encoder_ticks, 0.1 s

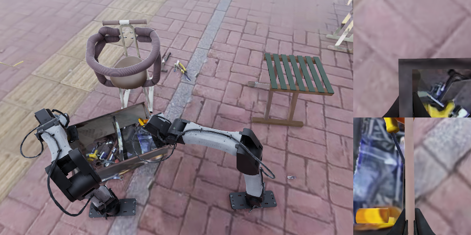R joints 63 111 97 -49 21 32, 268 85 168, 51 21 -83, 42 -90 3, 6. L joints 38 84 66 -46 7 17, 288 507 155, 41 17 -90, 33 -94 -2, 7. Camera -200 42 978, 57 -3 -82, -5 -100 0
2766,3313,3156,1489,2290,2416,6,2479,3007,2798,1522,2128,2242,7

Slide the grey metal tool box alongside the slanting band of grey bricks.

2745,3278,3158,1489,2310,2411,0,2448,2987,2804,1531,2182,2235,0
